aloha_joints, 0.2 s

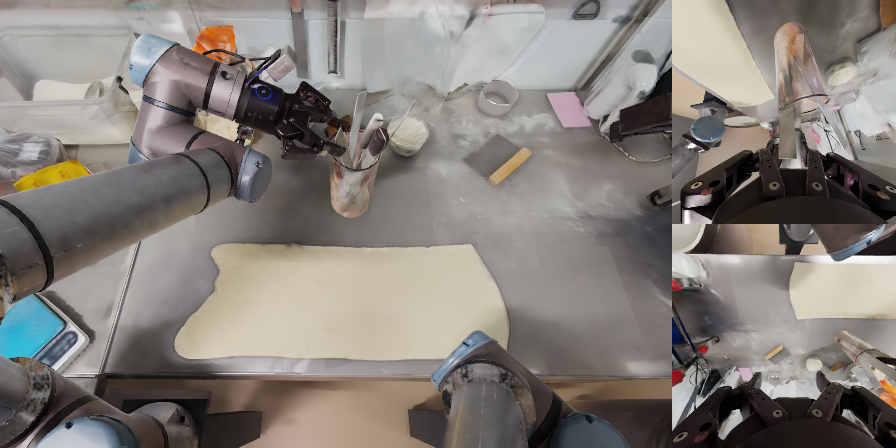R joints 45 -126 109 -93 -71 -40, 373 -390 419, 46 0 -89, 1 100 0, 87. L joints 64 -76 113 -164 -150 60, 477 -8 291, -11 -91 -40, 97 -18 14, 45. Camera 74 5 753, 46 -1 -89, 0 -100 1
[1.121, -1.324, 1.974, -2.854, -2.614, 1.040, 0.51, 0.783, -2.197, 1.911, -1.629, -1.239, -0.704, 0.99]

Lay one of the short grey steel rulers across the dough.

[1.117, -1.322, 1.974, -2.853, -2.612, 1.034, 0.05, 0.783, -2.197, 1.911, -1.629, -1.239, -0.704, 0.99]
